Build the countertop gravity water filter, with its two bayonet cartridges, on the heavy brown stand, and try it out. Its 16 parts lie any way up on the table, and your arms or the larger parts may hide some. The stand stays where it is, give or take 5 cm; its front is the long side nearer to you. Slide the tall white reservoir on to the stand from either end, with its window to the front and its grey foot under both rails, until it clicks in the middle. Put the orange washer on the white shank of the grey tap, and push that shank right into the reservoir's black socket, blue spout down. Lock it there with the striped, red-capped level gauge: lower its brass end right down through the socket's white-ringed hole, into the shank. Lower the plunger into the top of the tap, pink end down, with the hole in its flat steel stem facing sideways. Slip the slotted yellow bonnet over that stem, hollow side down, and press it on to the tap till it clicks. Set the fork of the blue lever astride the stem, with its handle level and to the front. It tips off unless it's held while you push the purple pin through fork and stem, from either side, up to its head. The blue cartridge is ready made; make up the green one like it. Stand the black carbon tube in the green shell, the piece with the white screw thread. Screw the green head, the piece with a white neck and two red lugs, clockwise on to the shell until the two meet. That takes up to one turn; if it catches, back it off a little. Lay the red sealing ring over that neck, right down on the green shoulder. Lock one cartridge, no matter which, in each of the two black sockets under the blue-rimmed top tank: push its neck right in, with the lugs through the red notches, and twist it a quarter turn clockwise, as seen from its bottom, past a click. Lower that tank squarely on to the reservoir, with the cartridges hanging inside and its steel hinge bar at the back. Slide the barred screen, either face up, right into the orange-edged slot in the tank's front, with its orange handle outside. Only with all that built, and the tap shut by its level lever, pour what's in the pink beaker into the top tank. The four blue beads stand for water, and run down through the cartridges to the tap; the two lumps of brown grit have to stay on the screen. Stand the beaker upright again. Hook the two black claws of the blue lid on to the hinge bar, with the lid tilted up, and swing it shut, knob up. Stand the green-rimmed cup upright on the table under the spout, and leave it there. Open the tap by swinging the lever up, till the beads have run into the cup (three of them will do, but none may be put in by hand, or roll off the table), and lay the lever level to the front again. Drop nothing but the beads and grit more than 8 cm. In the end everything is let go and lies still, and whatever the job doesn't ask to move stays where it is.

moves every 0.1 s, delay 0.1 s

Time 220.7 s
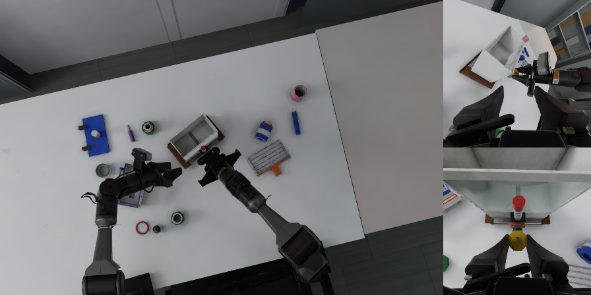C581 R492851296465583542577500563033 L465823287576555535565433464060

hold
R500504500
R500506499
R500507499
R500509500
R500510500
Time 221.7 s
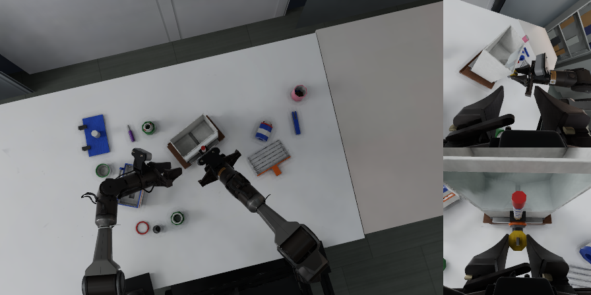C581 R492853296465583543578500563033 L465823287576555535565433464060

R500499499
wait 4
R500499499499500499514
R500500500499500499510
R500500500499500499507
R499498500
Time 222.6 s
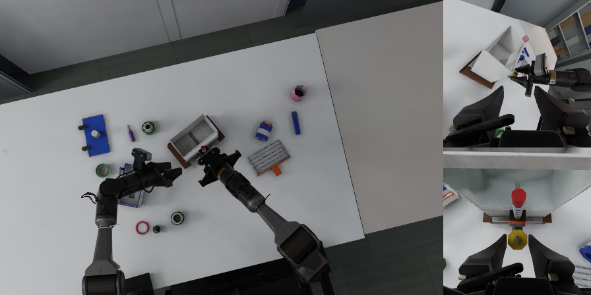C581 R492853295466584542578500563043 L465823287576555535565433464060

R498497501
R498497501
R498496501
R498497501
R498497501
R498497501
R498497501
R498497501
R498497501
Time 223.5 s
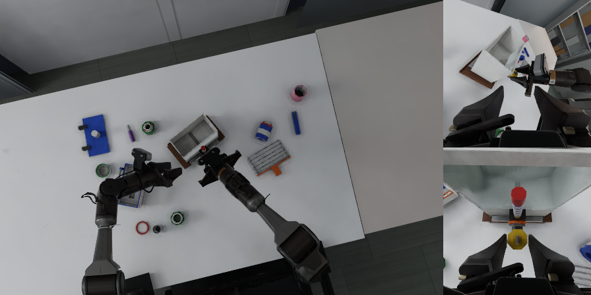C581 R492853295466584542578500563043 L465823287576555535565433464060

R499498501
hold
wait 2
R502494497 L498501501500497503500
R504488494 L496502502501495506500
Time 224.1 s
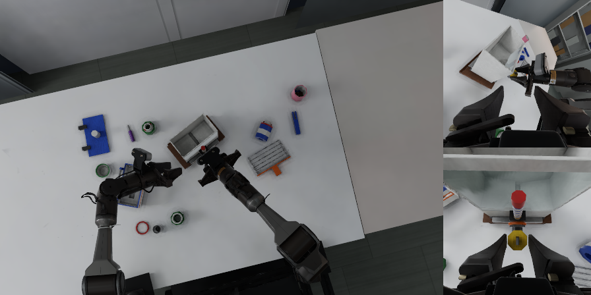C581 R492853296466584542578500563043 L465823286575555535565433464060

R511477489503499502500 L490507505501491510500
R516468485505499503500 L484511508501487513500
R516471485505499503500 L485512508501488512500
R525480492507501504500 L484513509501488512495
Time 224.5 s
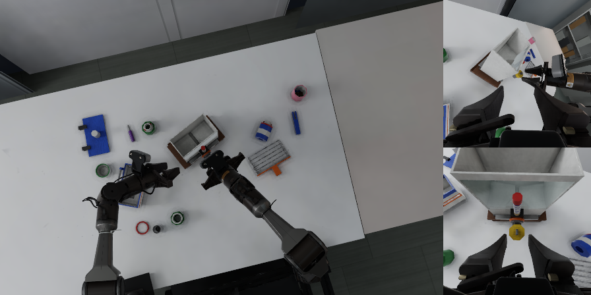C581 R495846292464582544577500563043 L462824287567561542574440469060

R535489496509503505500 L483513510501489512495
R543493499511504506500 L481514510501488513492
R530494501509502505500 L486510508501491509492
R529495503509503504493 L485510508502491509492
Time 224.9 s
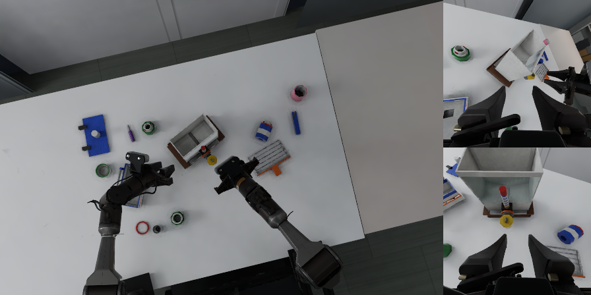C581 R507842291462577551580499560043 L457828289554569548584450477051

R532498504509504504493 L483511509502490510492
R540500505509506505500 L480512511502489512492
R530500504507505503500 L484509509502491509492
R530500505507505503500 L484509509502491509492
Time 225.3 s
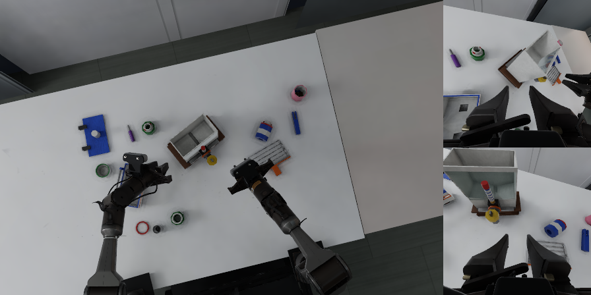C581 R518843292463571559583496556036 L452832291543573553590459485040

R533501507507507504500 L482511510503490510492
R540504508508508504500 L480512512503489512493
R530502505506506504500 L484509511503491509500
R529503505506506503500 L483509511503491509500
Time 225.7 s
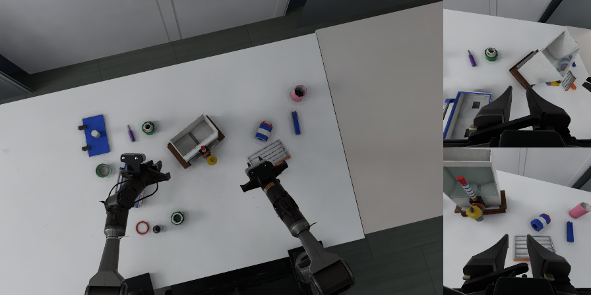C581 R530845294467567567587495548036 L447836292530576557595469492029

R532504506506507503500 L482512512502490510500
R538507508506509503500 L480516513502489511500
R528505506505507503500 L484514511502492509500
R528507507504507502500 L484514512503492509500
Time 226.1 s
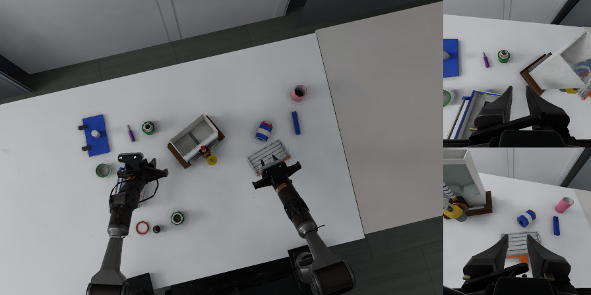C581 R541846296472562573592495539036 L441839294516578560598479501029

R532510508504508502500 L483515514503491510500
R538513509504509502500 L481516516503490511500
R527510506504506501500 L486512513503493509500
R526511508504506501500 L487511515504493508500
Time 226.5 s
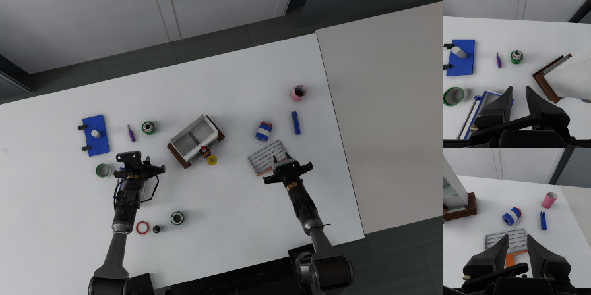C581 R552849299478559578596496529036 L435844296501580560599490511029

R530513511504507502500 L487512517505492509500
R536515513504509503500 L485514519505491510500
R526511508503506502500 L491509517505494507500
R521511510504504502500 L492509519504495507500
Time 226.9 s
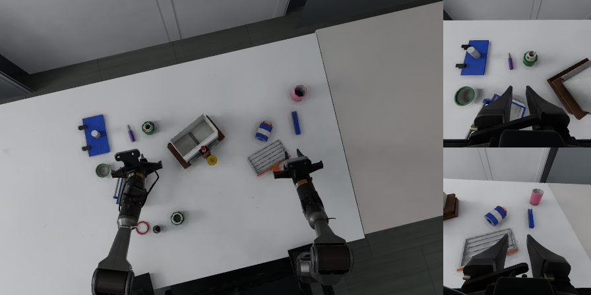C581 R562854303485555582598497520036 L429849299486578561598501521029

R518512512504503502500 L492511519504494508500
R518512514504503502500 L491513518503493508500
R516508514505503502500 L491512516503494507500
R509503510504501501500 L495506512502497504500
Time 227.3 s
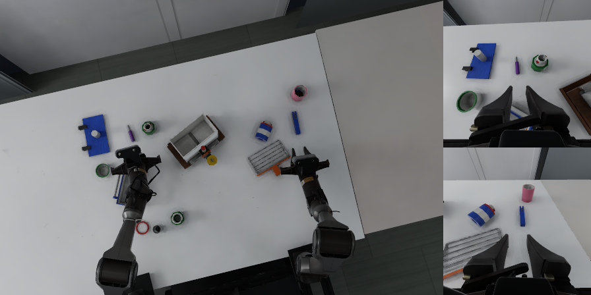C581 R569859307488554583599500515036 L425854303475575561596509528029

R504502510504500501500 L498505512502498503500
R500502511503499501500 L500505513502499502500
R499502511503499500500 L500507513
R500502510503499500500 L500507512502500502500
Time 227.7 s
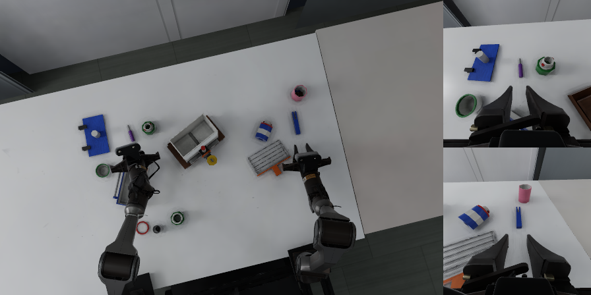C581 R570861310488552585599501514036 L423856306470574561594512531029

R500502509 L500506511
R499502509 L500505511502499502500
R500501509 L500505511
R500500507503500501500 L500503510
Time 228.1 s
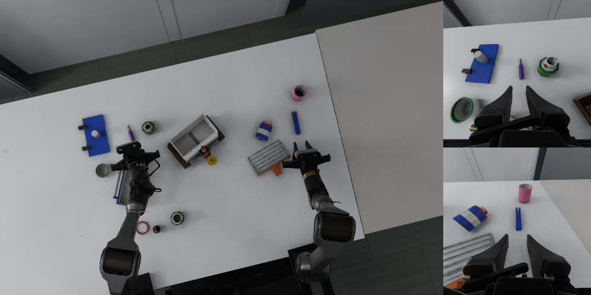C581 R571863313487551585599501514036 L422859307468573561594514532029

R499499505 L502502508
R499498503 L502500507
R500497502 L503499507
R500497502 L503499506
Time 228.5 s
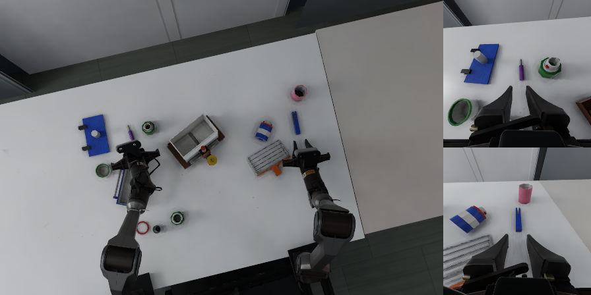C581 R570863314487551585599501515036 L421859308468573561593514533029

R500497502 L503499506
R500497502 L503500506
R500497501 L503500506
R500497501 L503500505
R500498501 L502499505
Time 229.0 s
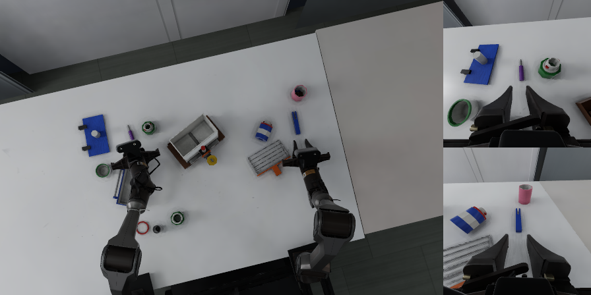C581 R570863314487550586599501515036 L421859308468573561593514533029

L503499505
L503500505
L503500505
L502499505
L503500505
L503500505
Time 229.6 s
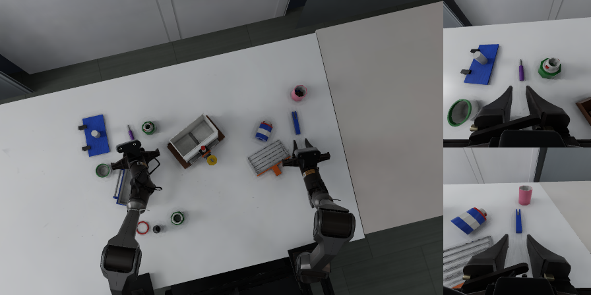C581 R570863314487549586599501515036 L421859308468573561593514533029

L503499505
L503499505
R500506508500499499500 L503500505
R500510515 L502500505
R500511519500498500500 L502500505
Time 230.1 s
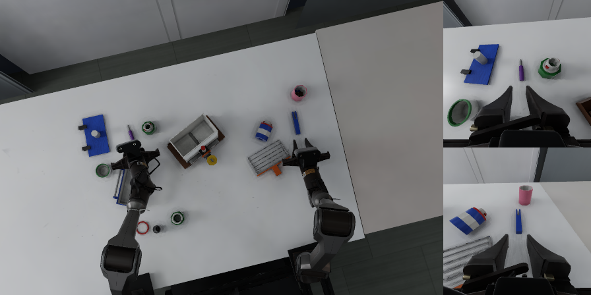C581 R570864315486549586599501515036 L421859308468573561593514533029

R499509518 L503500505
R498507515 L503500505
R497506512 L503499505
R496505510 L503499505
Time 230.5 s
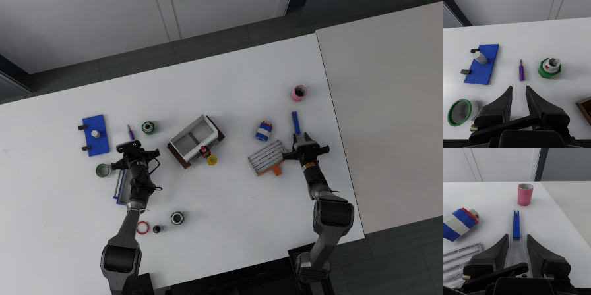C581 R571867321486549586599500516036 L421859308468573561593514533029

R496504506 L503500505
R495504505 L503500505
R494505505 L503500505
R494505507 L503500505
